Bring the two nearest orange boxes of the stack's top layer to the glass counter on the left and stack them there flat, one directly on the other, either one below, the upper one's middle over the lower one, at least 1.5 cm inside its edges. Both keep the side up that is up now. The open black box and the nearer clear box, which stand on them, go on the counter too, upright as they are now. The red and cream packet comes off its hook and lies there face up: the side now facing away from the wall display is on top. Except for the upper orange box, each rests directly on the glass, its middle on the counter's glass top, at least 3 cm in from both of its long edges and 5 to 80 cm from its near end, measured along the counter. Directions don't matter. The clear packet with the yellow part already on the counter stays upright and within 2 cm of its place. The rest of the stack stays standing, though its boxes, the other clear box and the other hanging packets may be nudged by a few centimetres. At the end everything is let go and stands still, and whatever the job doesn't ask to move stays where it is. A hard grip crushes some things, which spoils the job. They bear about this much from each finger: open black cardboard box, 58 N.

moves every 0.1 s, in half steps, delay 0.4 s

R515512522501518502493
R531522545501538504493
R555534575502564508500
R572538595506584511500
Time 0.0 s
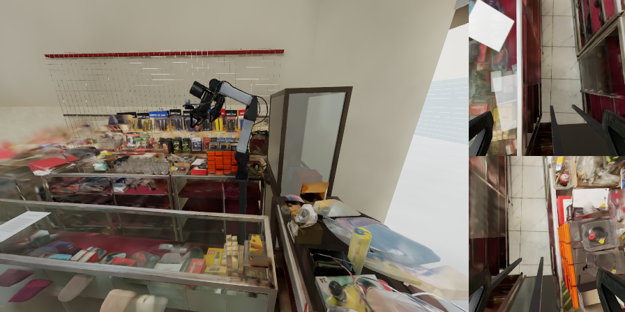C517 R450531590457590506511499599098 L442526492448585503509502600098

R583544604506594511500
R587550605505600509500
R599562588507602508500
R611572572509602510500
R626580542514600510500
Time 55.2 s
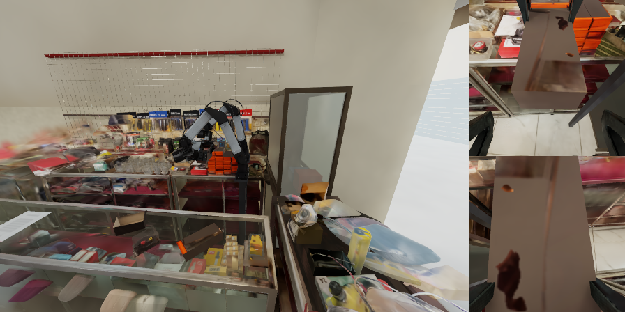C517 R443593557492580440401501514066 L437587521507549587600499492097

L529498571503494484500
L523490539503492484500
L517488515502492487500
L511488501501492491492
L508486500501494497492
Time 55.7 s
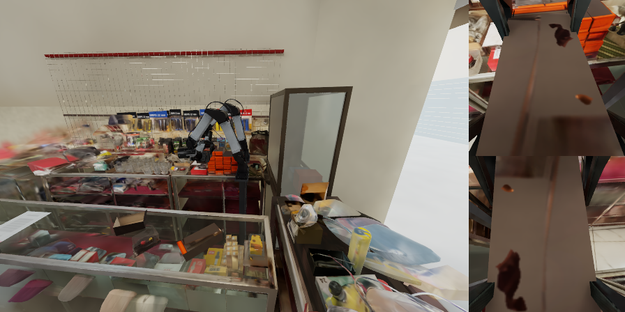C517 R443593557492580440401501514066 L441594540512548587599502485097

L508488500502496499483
L508488500503498501483
L508490500503498501483
L508494500502500499483
R497496497 L508496500504500499483
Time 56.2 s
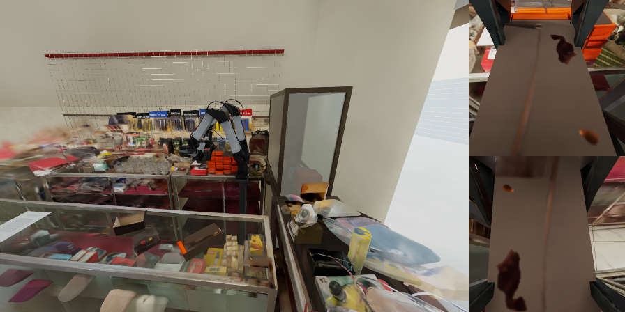C517 R443593557492580440401501514066 L442594543513547587599495488084

R497496497 L504496501504500501483
R496496495497506499490 L504496501504500501483
R496496495497506499490 L504494501504502499483
R495494497497506499490 L503494501504502499492
R495494497497506499490 L501494502504502501492
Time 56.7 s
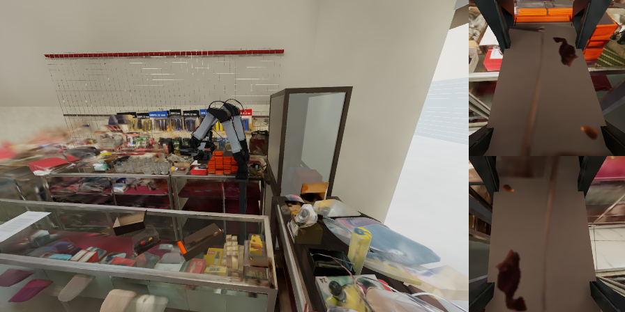C517 R445594557494581442401501511066 L442593542511548587599496489066

R493494498497506499527 L501494502504502501492
R493494498497506499527 L501494502
R496496499500504500515 L499494503
R499500504 L494496502
R500502506505496503500 L494498502
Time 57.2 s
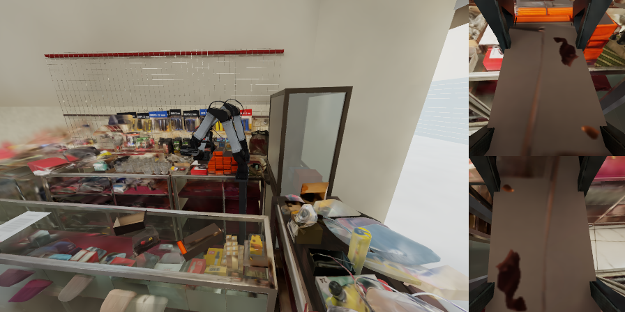C517 R445594557494580441401501512076 L443594542512548587599495489066

R502502506505496503500 L494498502
R504476526505496503500 L481498466499496503490
R506450544505496503500 L466496433497494505490
R502422573505510509500 L468506405496486508490
R498408593507522515500 L478520391495482510490
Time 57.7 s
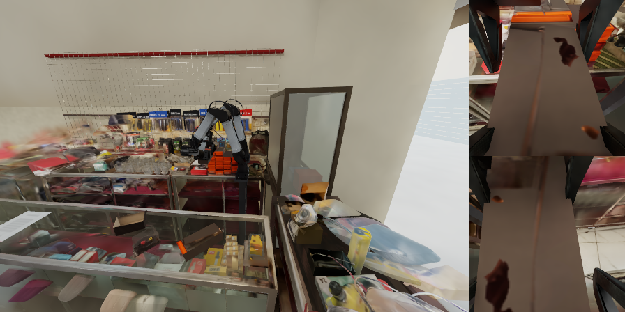C517 R444593556493579439401503516091 L443593542512546588599496488066

R506422601507548515500 L491524377496460508490
R515444600506568513500 L493524364496440508490
R528464596502586506500 L499518356497422503490
R538476589494594495500 L499506356499414498490
R540482586489598493500 L507512355501410489490
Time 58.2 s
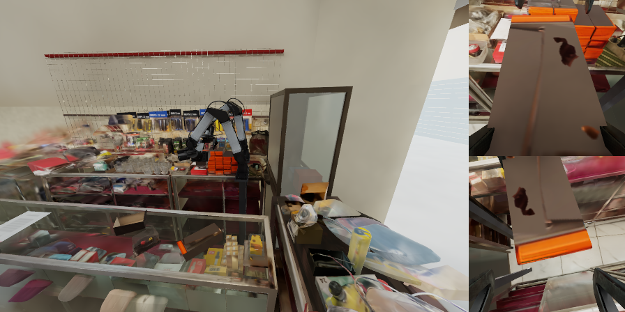C517 R446580569485579441404502528091 L441593525501545589600494502066

R538486587487602492500 L515522353503406482490
R540488588485604492500 L522524350507406481490
R541490590485604492500 L527526347509406481490
R548492594487606493500 L537530346511408482490
R554496598491606492500 L544532348514408483490
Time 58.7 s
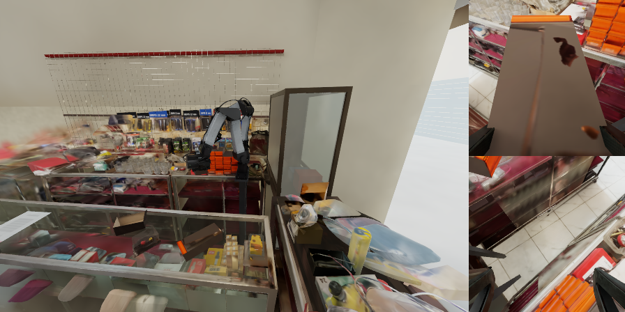C517 R448572588447577464437493577091 L441596495448546572582504557066

R577504606505604490500 L553532349514412485490
R597510614519602486500 L558534352517414486490
R627522617537592478500 L562532344515418489490
R646526618553582469500 L567532339513420489490
R661534613565568459500 L570532335512420492490
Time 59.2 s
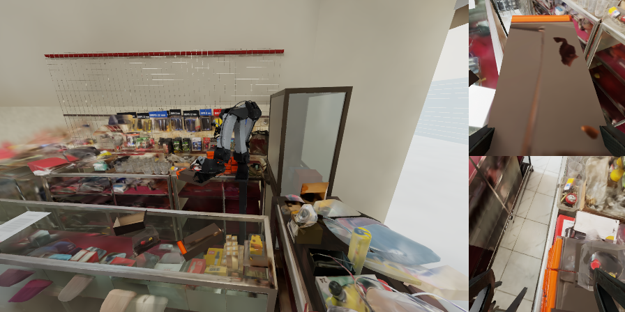C517 R454566608434575504497492600091 L447600463416546529533501594066

R670536606571558453500 L572528329510420493490
R663556593573534446500 L576528327513418494490
R652576582572516442500 L580528326511416494490
R614598556559490440493 L570548342511422494490
R579610532542472439493 L562568357513428494490
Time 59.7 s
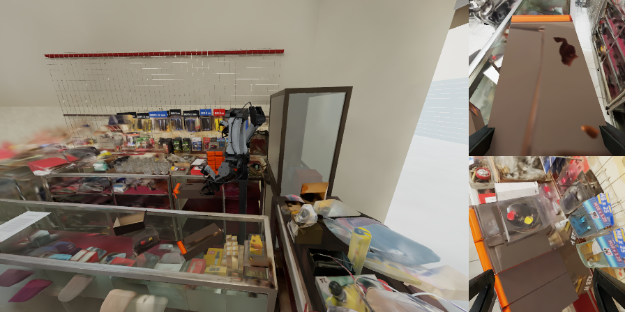C517 R477568631457567560543457579091 L458603433413546486483499599066

R540614513525456446500 L531596400513450494490
R517614501517450453500 L507612435509466495490
R502604493515448460500 L500598460505478496490
R496600489511448463500 L502578474505484496490
R496592487511452467500 L505558477503488495490
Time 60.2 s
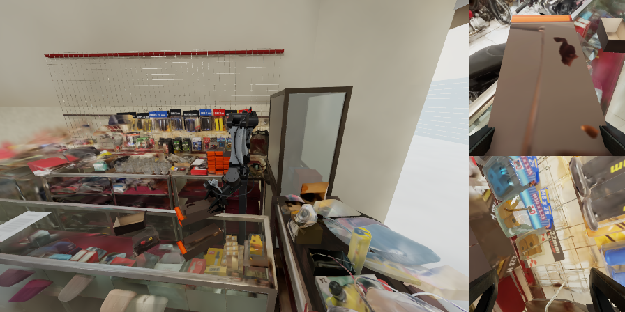C517 R501582648475539589528415545085 L466613407425548455447496584066

R496582487512454471500 L507550477498490492490
R493556483507466481500 L508536479498490492490
R490526488505478488500 L509522481496490493490
R492500496506488492500 L505508477494492495490
R498500501505494494500 L505506477494492495490
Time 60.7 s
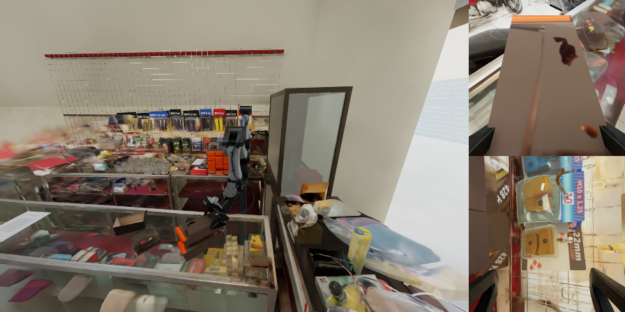C517 R505600650460535584498407538085 L466629405427551454442492581066

L506508479494492495490
R503500503 L507508481496492495490
R505502503 L506508486496492495490
R504502501 L505506488499494496490
R503504501 L505506494
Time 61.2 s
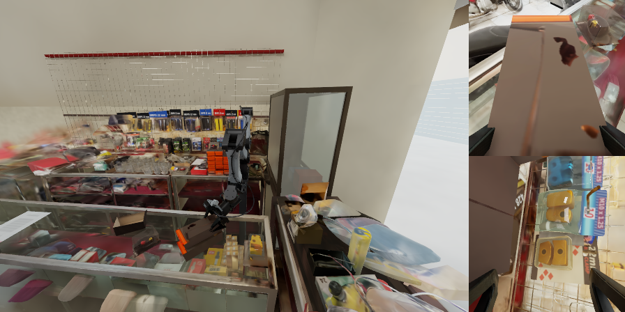C517 R503603648453536581490407536085 L466631405428551453442492581066

R502502499 L505504496
L504504499
L503504501
hold
hold
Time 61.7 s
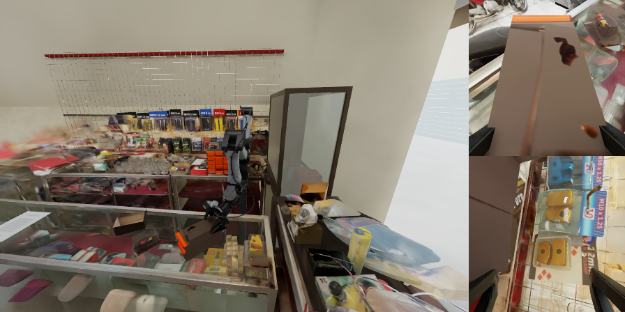C517 R504603648453536581489407535085 L466631403430551450440495580066

hold
R496502528508496493495 L501502502500500500533
R495506556517490486495 L501500502500500500533
R494514573521486481500 L501500502500500500519
R490520568523484480500
R486522561522484485500
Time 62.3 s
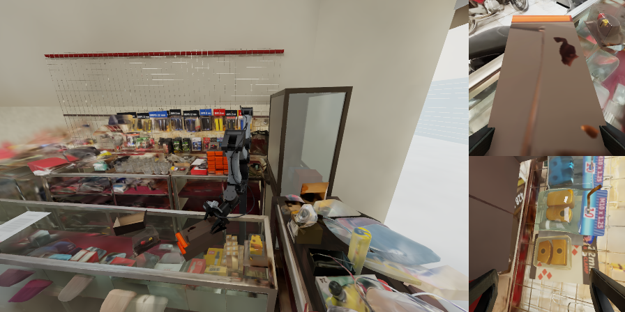C517 R504603649453535581488407534082 L467631403430552450439495579078

R484526555517482488500
R484526549511484496500 L511474509
R485520547511484503500 L520448517
R489518539508484506500 L530410528
R494514535505484509500 L536378522494500502500
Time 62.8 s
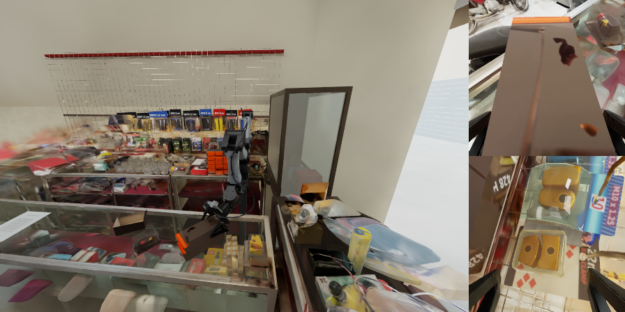C517 R506607666451527583477404518080 L467631403430552450439495579097

R493508530505484509500 L535382516490502503500
R493506525503484510500 L529402518490504503500
R491508511499488509500 L516442518494504502500
R492508502496492508500 L507470517494504502500
R494510495494496506494 L504486513
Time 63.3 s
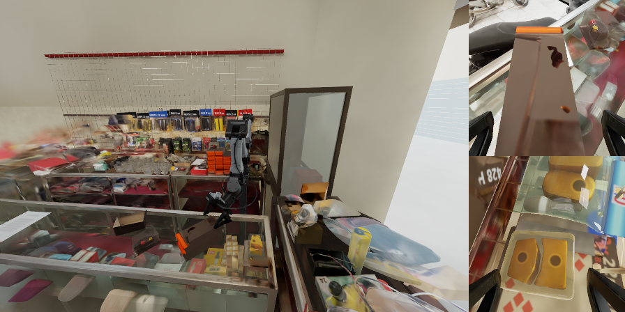C517 R505609676443519580477403507080 L472617407432554451438493578097

R496512495494498506494 L504490513
R499512496493500504488 L503488510
R499512498495500504488 L505488509
R499508498497500503488 L504488505
R499506498497500503488 L501492502
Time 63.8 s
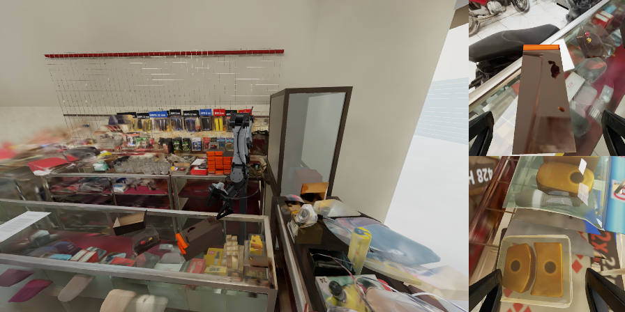C517 R504609678438516577479402503075 L473612408431553450439494579097

R500502500498500501488 L501496502
R501504497498502501488 L501500504
R502506499497502499488
R504508499497504499488
R504510501497504497488
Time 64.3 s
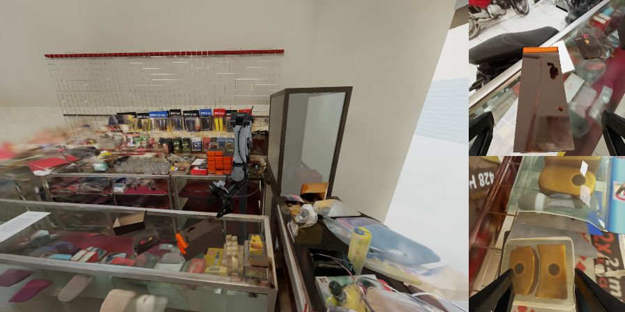C517 R503610678437516576481402504051 L474610409430551450439495579097

R507510502497506497488
R507512502497508497488
R508516504496510495488
R510518505494510495488
R512520505492512496488
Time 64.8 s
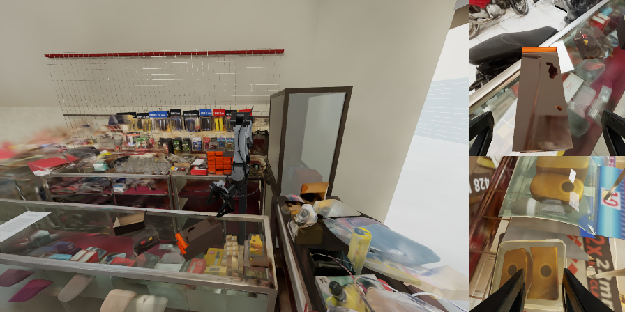C517 R503608677434513574482402502032 L474610409430551450440495579097

R513522507492514496488
R513526508492514494490
R516528510492516494492
R516528510492516494493
R518528511492518494494
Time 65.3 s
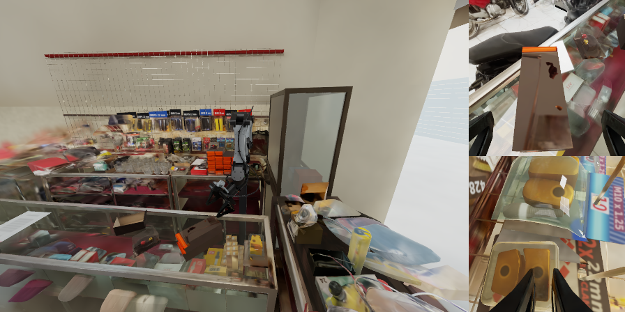C517 R502606677432512572483402499015 L474610409430551450440495579097

R518528511491518492494
R518530511491518492495
R519530513491518492495
R521530512491520490495
R521530512491520490495
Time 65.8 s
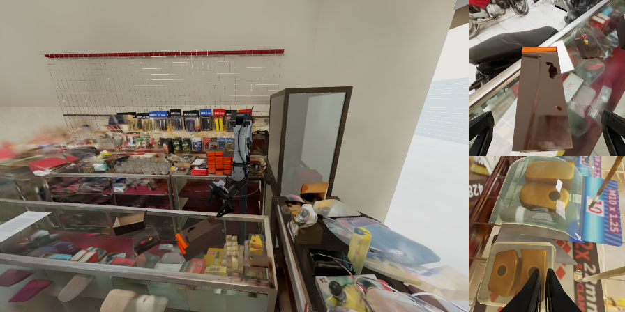C517 R501606676431510571484401499007 L474610409430551450439495579097

R520534510492520488504
R519536507492520488500
R519536507492520488500
R519536507492520488500
R521536508492520488500
R521536508492520488500
R519536507492520488500
R519536507492520488500
R519536509492520488500
R519536509492520488500
R519538500492520488540
R519538494492520488540
R517532493493518490540
R508518493498510492540
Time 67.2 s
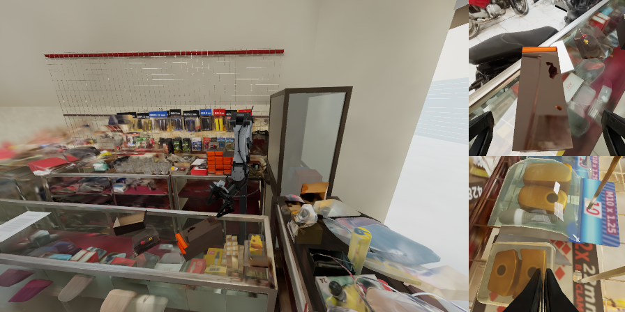C517 R501606676430510571485401499005 L474610409430551450439495579097

R505512494498506494533
R502510493499504496514
R500508494
R500508492
R498504494
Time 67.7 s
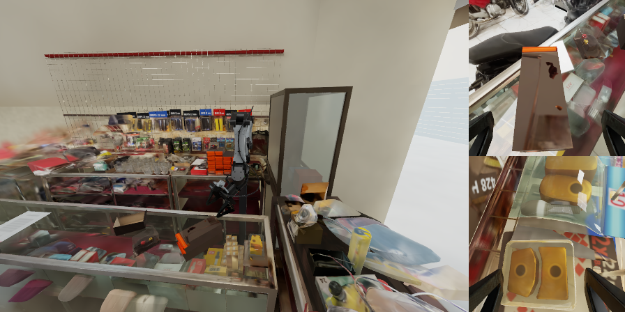C517 R503610676437516576481402505086 L474610409430551450439495579097

R498504494
R499502496
hold
hold
hold
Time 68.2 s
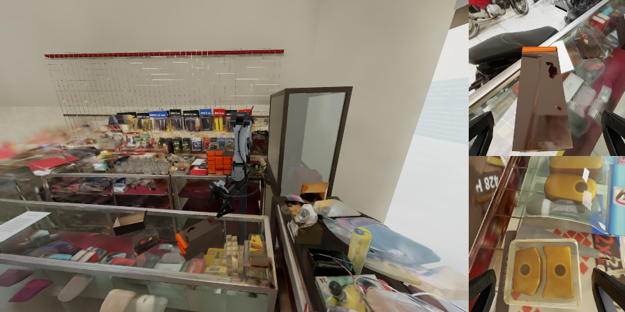C517 R504611676438517577481402506089 L474610409430551450439495579097

hold
R500498519500502500500
R498494540501504502500
R498494547
R495490550
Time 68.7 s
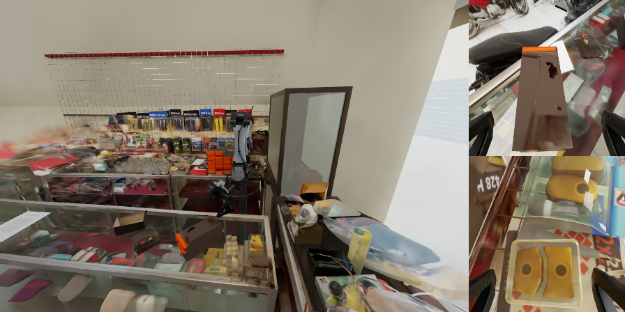C517 R504611675438517577480402506089 L474610409430551450439495579097

R498496534
R500498525
R502498518501504502494
R501496516501504502494
R499496517501502502488
R499496517501502502488
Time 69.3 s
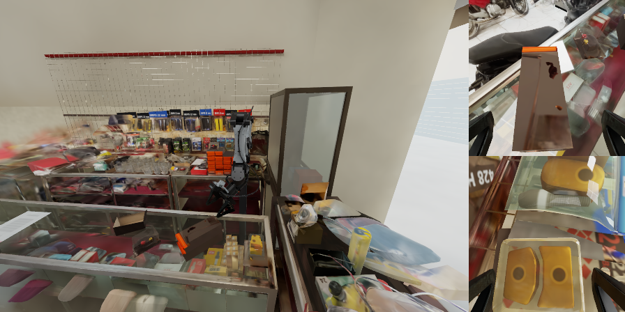C517 R503611680438517577480402506089 L474610409430551450439495579097

R500496513501502502488
R499496509502502499488
R498496507502500499488
R498494507502500499488
R500494506502500499488
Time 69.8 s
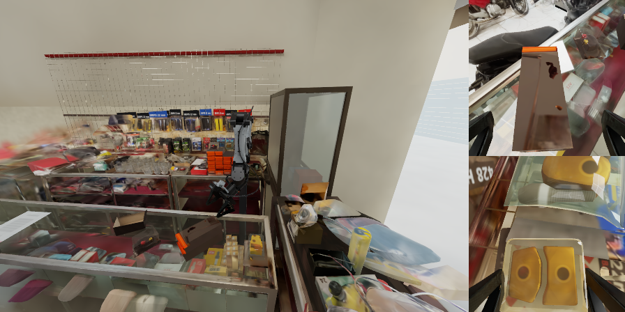C517 R503611681439517578481402506071 L474610409430551450439495579097

R500494506502500499488
R499494504502500499494
R499494504502500499494
R503496495502500499494
R505498484502498499504
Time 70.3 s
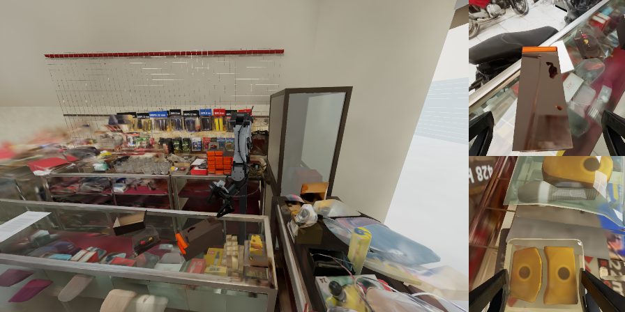C517 R503611681439517578481402507065 L474610409430552450439495579097

R505500484
R505500484
R505500484
R503500484
R503500484
R503500484
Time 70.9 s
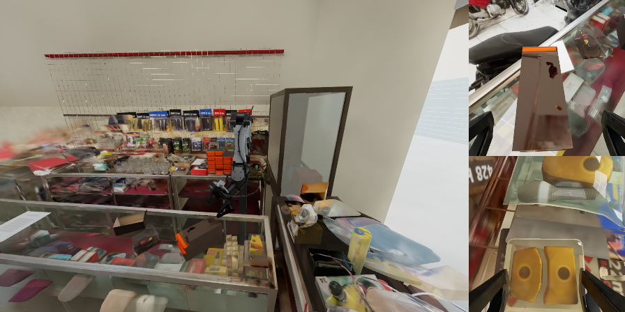C517 R503611681439517578481402506066 L474610409430552450439495579097

R502502485
R502504487
R501502491
R500502494
R499500496
hold
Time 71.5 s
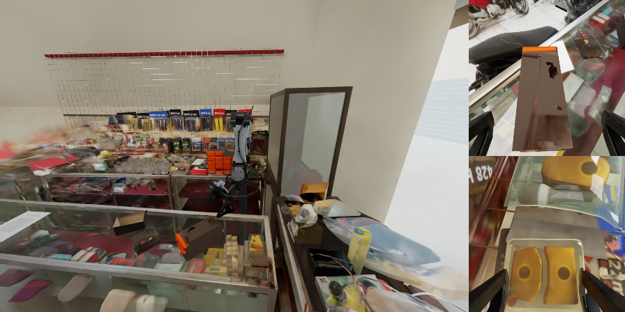C517 R504611680440517578481402506066 L474610409430552450439495579097

hold
hold
hold
R498496488487502506500
R497492476474504512500
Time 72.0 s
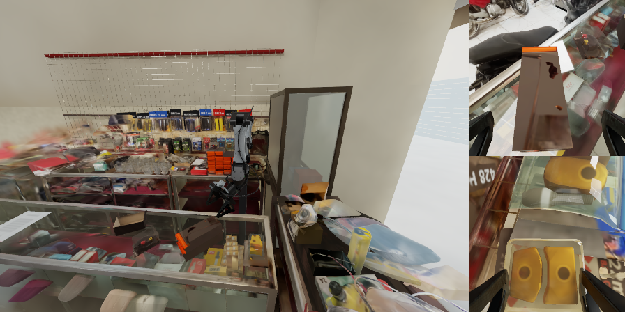C517 R504611679439517577481402506066 L474610409430552450439495579097

R495486470467506515500
R494486468466510517500
R494484466466510517500
R493486464464508520500
R496482468464508518500
